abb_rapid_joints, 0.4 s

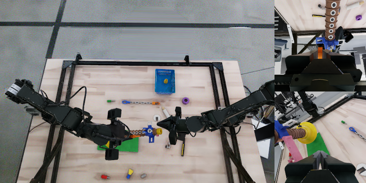R joints 20 79 31 23 25 -141, -58 -74 166, 12 92 -36, 85 -28 -44, 0. L joints -27 86 77 -32 -22 -14, -140 57 276, 1 -80 -59, 100 -2 4, 9. Camera -296 25 1045, 42 0 -91, 1 -100 0
T_ROB_R: MoveAbsJ [20.1,78.7,30.9,23.4,25.2,-141.5], vmax, fine, tool0;
T_ROB_R: g_MoveTo 0.0;
T_ROB_L: MoveAbsJ [-27.0,85.8,77.0,-31.8,-22.1,-14.5], vmax, fine, tool0;
T_ROB_L: g_MoveTo 8.6;

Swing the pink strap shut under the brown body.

T_ROB_L: MoveAbsJ [-26.8,88.2,74.1,-27.5,-22.0,-16.5], vmax, fine, tool0;
T_ROB_L: g_MoveTo 0.0;
